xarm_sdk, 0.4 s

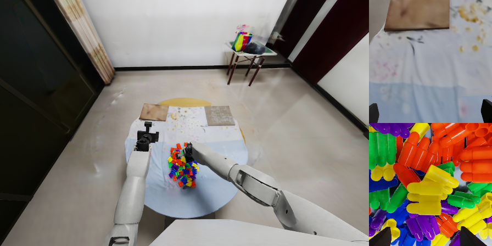R 516 35 103, 3 15 -99, 97 25 6, 60. L 604 302 349, 78 10 -62, 0 -99 -17, 89. Base. Camera 160 58 1066, 60 0 -80, 0 -100 0
right.set_servo_cartesian([516.3, 34.8, 102.9, 176.4, -7.8, 105.3])
right.set_gripper_position(563)
left.set_servo_cartesian([604.1, 302.4, 348.9, -164.8, -50.2, -12.1])
left.set_gripper_position(841)
base.move(0.0, 0.0, 0.0)

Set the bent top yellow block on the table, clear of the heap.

right.set_servo_cartesian([513.3, 37.1, 87.2, 176.1, -8.0, 105.5])
right.set_gripper_position(576)
left.set_servo_cartesian([603.8, 302.4, 348.6, -164.8, -50.3, -12.1])
left.set_gripper_position(839)
